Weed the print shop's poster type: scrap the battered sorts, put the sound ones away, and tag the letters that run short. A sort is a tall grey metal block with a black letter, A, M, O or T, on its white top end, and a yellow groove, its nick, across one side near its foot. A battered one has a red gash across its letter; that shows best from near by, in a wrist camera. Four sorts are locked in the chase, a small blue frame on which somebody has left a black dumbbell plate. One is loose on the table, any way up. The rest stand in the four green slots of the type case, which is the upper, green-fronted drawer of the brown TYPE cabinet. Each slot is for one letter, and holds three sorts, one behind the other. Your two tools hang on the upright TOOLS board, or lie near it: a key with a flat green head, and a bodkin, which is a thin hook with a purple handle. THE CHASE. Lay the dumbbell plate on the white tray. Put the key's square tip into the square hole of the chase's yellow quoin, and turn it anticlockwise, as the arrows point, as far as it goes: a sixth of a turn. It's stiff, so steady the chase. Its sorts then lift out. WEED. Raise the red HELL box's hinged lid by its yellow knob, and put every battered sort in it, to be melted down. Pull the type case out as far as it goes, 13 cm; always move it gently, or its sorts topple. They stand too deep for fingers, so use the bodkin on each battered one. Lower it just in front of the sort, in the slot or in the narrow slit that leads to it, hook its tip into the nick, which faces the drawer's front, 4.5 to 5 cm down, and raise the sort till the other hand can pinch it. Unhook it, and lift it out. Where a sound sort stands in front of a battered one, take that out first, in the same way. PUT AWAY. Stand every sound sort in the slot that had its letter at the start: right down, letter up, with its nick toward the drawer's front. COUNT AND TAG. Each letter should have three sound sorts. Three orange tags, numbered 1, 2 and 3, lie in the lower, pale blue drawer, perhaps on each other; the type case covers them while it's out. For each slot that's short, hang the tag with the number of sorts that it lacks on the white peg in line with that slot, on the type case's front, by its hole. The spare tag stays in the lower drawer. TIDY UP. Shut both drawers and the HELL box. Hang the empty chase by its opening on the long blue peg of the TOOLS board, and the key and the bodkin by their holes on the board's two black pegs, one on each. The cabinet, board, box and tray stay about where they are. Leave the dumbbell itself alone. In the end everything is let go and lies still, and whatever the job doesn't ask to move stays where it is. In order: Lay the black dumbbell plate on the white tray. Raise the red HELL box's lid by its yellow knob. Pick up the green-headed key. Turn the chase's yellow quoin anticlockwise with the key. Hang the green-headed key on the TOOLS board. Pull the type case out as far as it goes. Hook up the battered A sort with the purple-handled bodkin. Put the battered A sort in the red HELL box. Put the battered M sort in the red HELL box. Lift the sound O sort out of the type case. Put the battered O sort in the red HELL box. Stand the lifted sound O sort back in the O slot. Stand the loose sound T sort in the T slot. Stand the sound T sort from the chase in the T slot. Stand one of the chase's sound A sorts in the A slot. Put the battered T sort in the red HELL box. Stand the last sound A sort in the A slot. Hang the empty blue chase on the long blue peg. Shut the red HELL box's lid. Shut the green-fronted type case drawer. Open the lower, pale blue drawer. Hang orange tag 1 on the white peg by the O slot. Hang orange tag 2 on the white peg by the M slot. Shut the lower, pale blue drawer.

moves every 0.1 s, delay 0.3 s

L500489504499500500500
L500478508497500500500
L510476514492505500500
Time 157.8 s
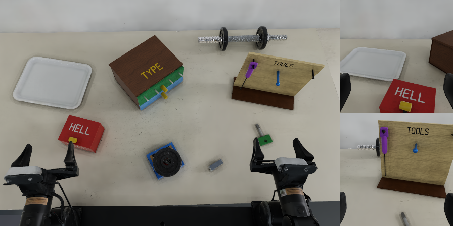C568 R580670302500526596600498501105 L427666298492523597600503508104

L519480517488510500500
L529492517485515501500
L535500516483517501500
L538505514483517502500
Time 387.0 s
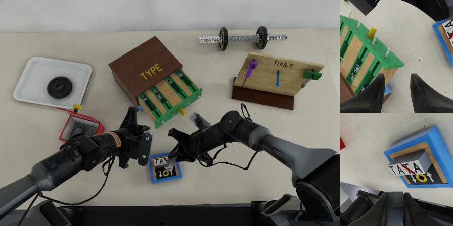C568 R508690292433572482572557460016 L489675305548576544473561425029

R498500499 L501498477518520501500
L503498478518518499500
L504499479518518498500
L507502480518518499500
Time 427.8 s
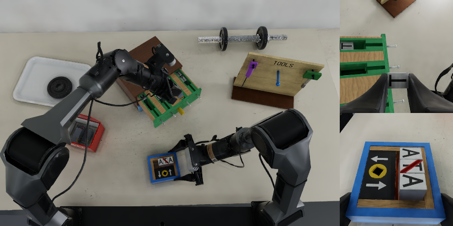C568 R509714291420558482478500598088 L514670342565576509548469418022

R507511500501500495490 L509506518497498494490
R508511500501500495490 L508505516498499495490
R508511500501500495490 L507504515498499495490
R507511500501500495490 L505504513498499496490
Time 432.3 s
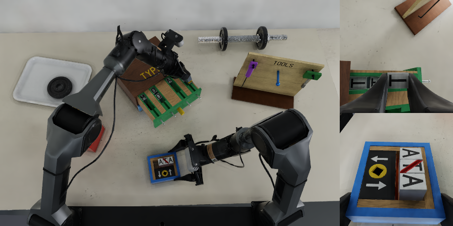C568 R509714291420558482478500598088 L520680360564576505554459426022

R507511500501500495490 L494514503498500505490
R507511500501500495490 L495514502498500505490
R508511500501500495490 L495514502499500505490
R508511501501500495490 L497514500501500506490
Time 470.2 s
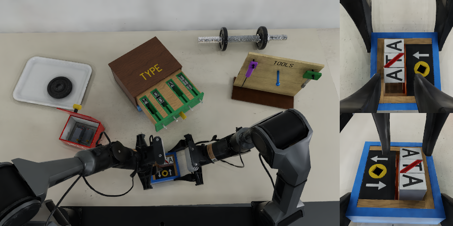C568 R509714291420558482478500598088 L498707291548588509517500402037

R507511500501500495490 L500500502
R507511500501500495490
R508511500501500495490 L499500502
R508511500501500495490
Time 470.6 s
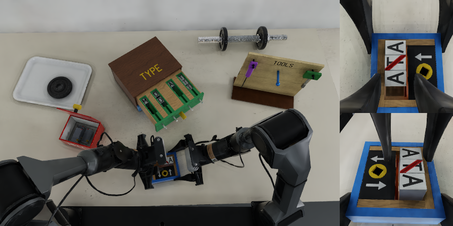C568 R509714291420558482478500598088 L499707291547588510518501402037

R508511500501500495490
R507511500501500495490
R507511500501500495490
R507511500501500495490
R508511500501500495490
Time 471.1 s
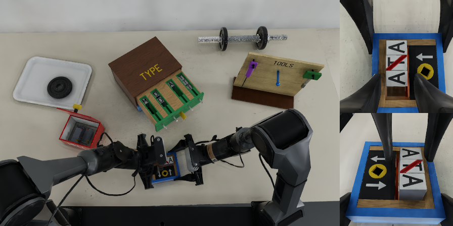C568 R509714291420558482478500598088 L499708292547588510518502402036

R508511500501500495490
R507511500501500495490
R507511500501500495490 L500500500500500500495
R508511500501500495490 L500500500500500500495
R508511500501500495490 L500500500500500500491
R507511500501500495490 L500500500500500500491
R507511500501500495490 L500500500500500500491
R508511500501500495490 L500500500500500500491
R508511500501500495490 L500500500500500500491
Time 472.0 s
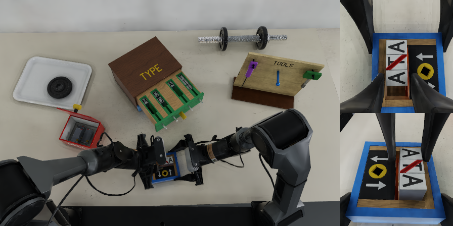C568 R509714291420558482478500598088 L499708292547588510518502402026

R507511500501500495490 L500500500500500500491
R507511500501500495490 L500500500500500500495
R507511500501500495490 L500500500500500500495
R508511500501500495490 L499500502500500499495
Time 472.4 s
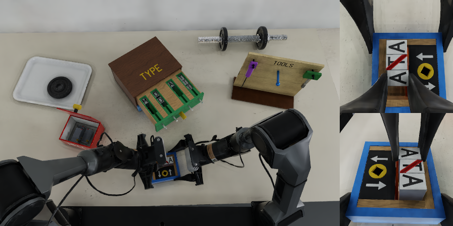C568 R509714291420558482478500598088 L499708292547588510518502402022

R508511500501500495490 L498500504499499499505
R508511500501500495490 L498499505
R507511500501500495490 L498499504
R507511500501500495490 L499499504
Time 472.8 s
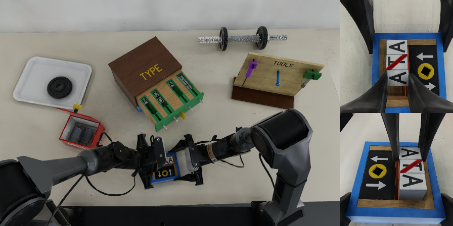C568 R509714291420558482478500598088 L498708292548587510518502402022

R507511500501500495490 L500499503
R508511500501500495490 L500498503
R508511500501500495490 L500497503
R507511500501500495490 L500496503
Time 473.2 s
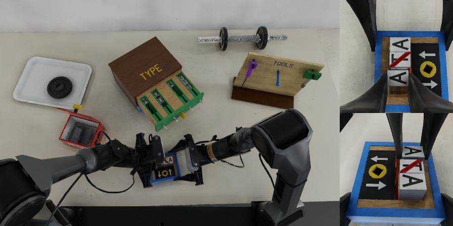C568 R509714291420558482478500598088 L498708292548587509518500402022

R507511500501500495490 L500495503
R507511500501500495490 L501493502
R508511500501500495490 L502491501501501499500
R508511500501500495490 L503489501
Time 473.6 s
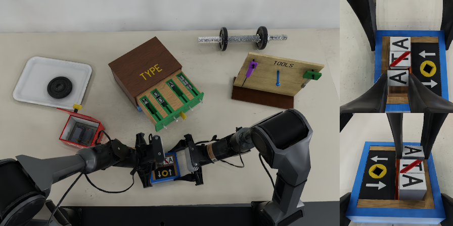C568 R509714291420558482478500598088 L497708292547588509519500402022

R508511500501500495490 L504487501
R507511500501500495490 L505489501
R507511500501499495490 L505491501
R507511500501500495490 L505492501
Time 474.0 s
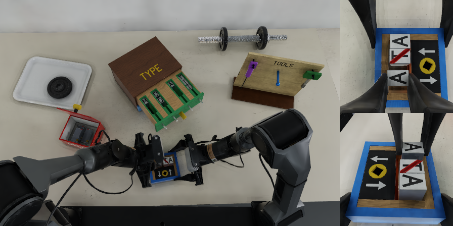C568 R509714291420558482478500598088 L497706292547588509518500402022

R507511500501500495490 L505492501
R507511500501500495490 L504493501
R508511500501500495490 L504493501
R508511500501500495490 L504494501
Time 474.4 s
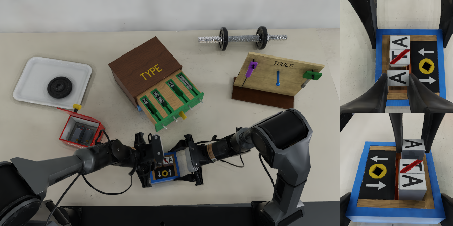C568 R509714291420558482478500598088 L497706292547588509518500402022

R507511500501500496490 L503496501
R507511500501500495490 L501498501
R507511500501499495490
R507511500501499495490
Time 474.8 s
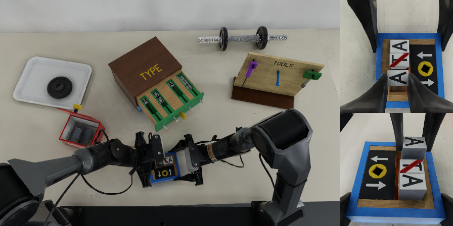C568 R509714291420558482478500598088 L498704292548587509518500402022

R507511500501500495490
R507511500501500495490
R507511500501500495490 L500497500
R508511500501500495490 L500493500
R508511500501500495490 L500490500
R508511500501500495490 L500490500
R507511500501500495490 L499485501
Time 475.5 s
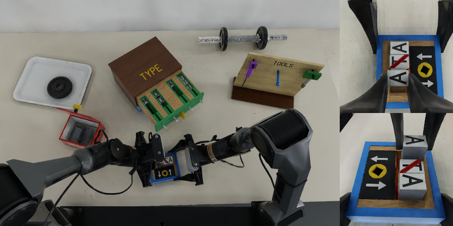C568 R509714291420558482478500598088 L498703292548587509518500402022

R507511500501499495490 L498481501
R507511500501499495490 L497481499
R507511500501500495490 L496484497
R507511500501500495490 L497491497
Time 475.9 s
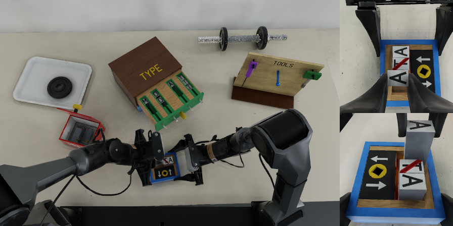C568 R509714291420558482478500598088 L498697293549587510517502401022

R508511500501500495490 L498497498
R508511500501500496490 L498501498
R507511500501500495490
R507511499501499495490
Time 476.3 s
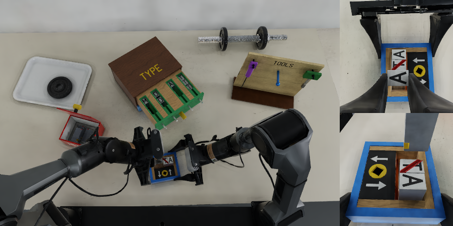C568 R509714291420558482478500598088 L498694292549587509517501401022

R507511499501499495490
R507511500501500495490
R507511500501500495490
R508511500501500495490
R508511500501500495490
R508511500501500495490
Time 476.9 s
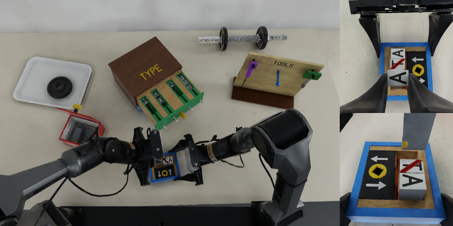C568 R509714291420558482478500598088 L497694292548587509517500402022

R507511500501500495490
R507511500501499495490
R507511500501499495490 L501493507500497499490
R508511500501500495490 L503485514500495498490
R507511500501500496490 L506471526500492497490
R507511500501500495490 L509460535501490495490
R507511499501499495490 L509454540501489495490
R507511499501499495490 L509453541501489496490
R507511500501500495490 L510457544501488497490
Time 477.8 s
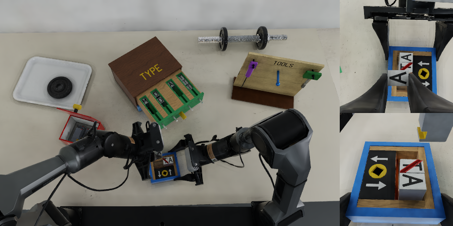C568 R509714291420558482478500598088 L499685301550586513526499403022

R507511500501500495490 L511463547501488498490
R508511500501500495490 L511478547501488498490
R508511500501500495490 L511489545501489498490
R508511500501500495490 L511496540501491498490
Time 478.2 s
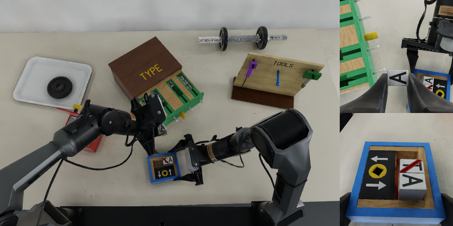C568 R509714291420558482478500598088 L501671314552583521537500407022

R507511500501499495490 L512503540501492498490
R507511500501499495490 L513507542502492497490
R507511500501500496490 L513508540503492496490
R507511500501500495490 L513508540504492496490
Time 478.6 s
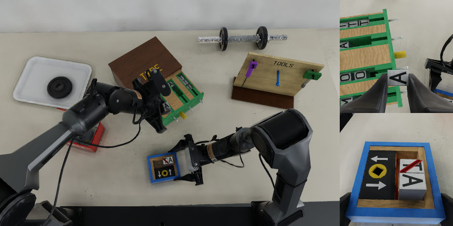C568 R509714291420558482478500598088 L505670329550582527548499412022

R507511499501499495490 L513507538504492495490
R507511499501499496490 L512505534503493495490
R507511500501500495490 L509503526503495496490
R507511500501499495490 L509502521502496496490
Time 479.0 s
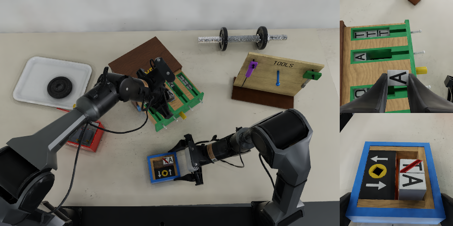C568 R509714291420558482478500598088 L507674340549581532554500416022

R507511500501499495490 L509502518502496496490
R507511500501500495490 L508502517502496496490
R507511500501499495490 L507501516503496496490
R507511500501499495490 L506500513502497497490
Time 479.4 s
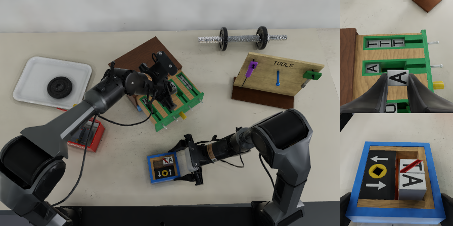C568 R509714291420558482478500598088 L509676345549580534557501418022

R507511500501500495490 L505501510502498497490
R507511500501500495490 L505503508502498497490
R507511500501500496490 L504504507502499497490
R508511500501500495490 L504506505
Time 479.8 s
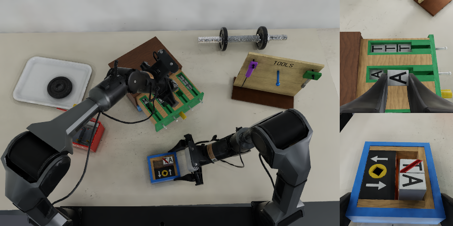C568 R509714291420558482478500598088 L510678348549579536559500419022

R507511500501499495490 L503505504
R507511499501499495490 L502504503
R507511500501500495490 L502502503
R507511500501500496490 L502501503
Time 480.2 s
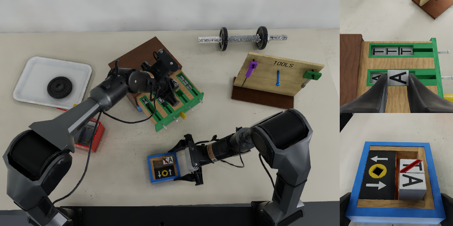C568 R509714291420558482478500598088 L510679349550578537559500419022

R507511500501500495490 L502501503
R507511500501499495490 L502501503
R507511500501499495490 L501501503
R508511500501500495490 L501501502
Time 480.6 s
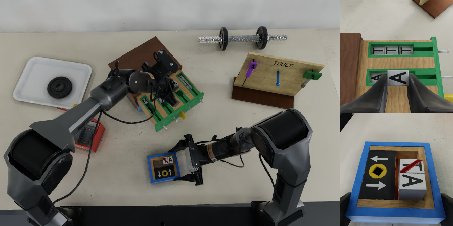C568 R509714291420558482478500598088 L510679349551578537559500419022

R507511500501500495490
R507511500501499495490
R507511500501499495490
R507511500501500495490
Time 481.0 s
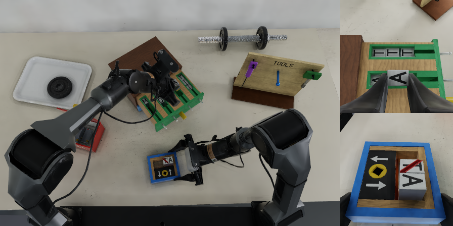C568 R509714291420558482478500598088 L511680350551577538559500419022

R507511500501500495490
R507511500501500495490 L500502500
R508511500501500495490 L500504500
R508511500501500495490 L499506500
R508511500501500495490 L499507500
R507511500501499495490 L498506499
R507511500501499495490 L497505498
R507511500501500495490 L497504497
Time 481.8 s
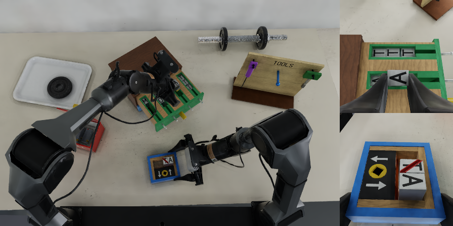C568 R509714291420558482478500598088 L510681350551577538559500419022

R507511500501500495490 L496504497
R507511500501499495490 L496504497
R508511500501500495490 L497503497
R508511500501500495490 L498505497
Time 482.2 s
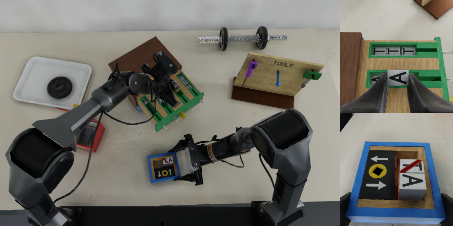C568 R509714291420558482478500598088 L510682350552576539560500420022

R507511500501499495490 L499507496498501502490
R507511499501499496490 L500508497498501502490
R507511500501500495490 L500509497498501503490
R507511500501499495490 L501510498497501505490
R507511499501499495490 L501511499495501506490
R507511500501500495490 L501511500494501508490
R507511500501500495490 L501513499494502509490
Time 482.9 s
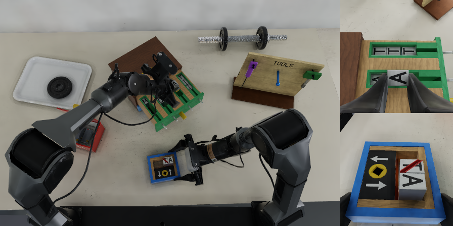C568 R509714291420558482478500598088 L510681350551577539560500420022

R507511500501500495490 L501514498493501509490
R508511500501500495490 L500516498493501510490
R508511500501500495490 L500517498493501510490
R508511500501500495490 L500518497493501510490
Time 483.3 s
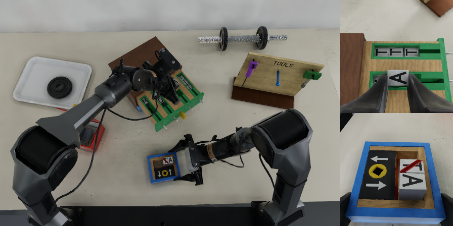C568 R509714291420558482478500598088 L511681352547581536560501420022

R507511500501499495490 L499518496494501508490
R507511500501499495490 L498518495495501506490
R507511500501500495490 L497518495496501505490
R507511500501500495490 L497518495496501505490
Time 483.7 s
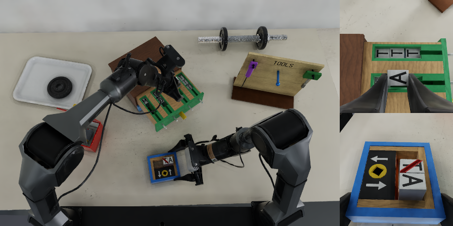C568 R509714291420558482478500598088 L511681352543585532560501420022

R507511500501499495490 L497518495496501505490
R508511500501500495490 L497518495496501504490
R507511500501500495490 L497516495497501504490
R507511500501499495490 L497516495497501504490
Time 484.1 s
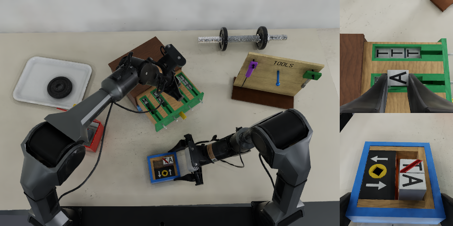C568 R509714291420558482478500598088 L511681353542585532560501420022

R507511500501499495490 L497516495497501504490
R507511500501500496490 L497516495497501503490
R507511500501500496490 L497517495496501503490
R507511500501499495490 L497517495496501503490
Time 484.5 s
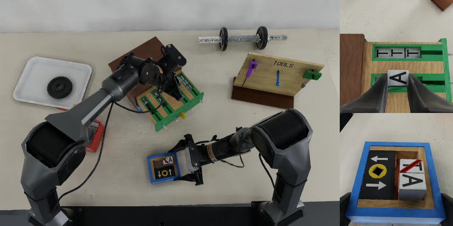C568 R509714291420558482478500598088 L511681353541585532560501420022

R507511499501499495490 L497516495497501503490
R507511500501499495490 L497516495497501503490
R507511500501499495490 L497517495496501503490
R507511500501500495490 L497513496498501502490
R507511500501500495490 L496509496499500500490
R507511500501499496490 L496505496500500498490
R507511500501500495490 L496501496501501497490
R507511500501500495490 L497499496501501496490
R507511499501499495490 L497496495502501495490
R508511500501500495490 L496497494503500494490
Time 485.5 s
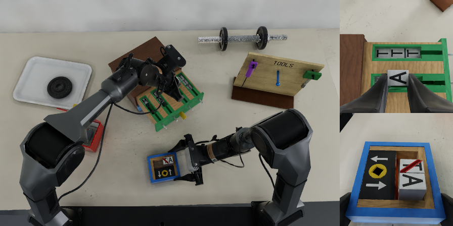C568 R509714291420558482478500598088 L511681352544583534559501420022

R508511500501500495490 L495498493503500494490
R507511500501499495490 L495498493503500494490
R507511499501499495490 L496498493503501494490
R507511500501500495490 L497497494502501496490
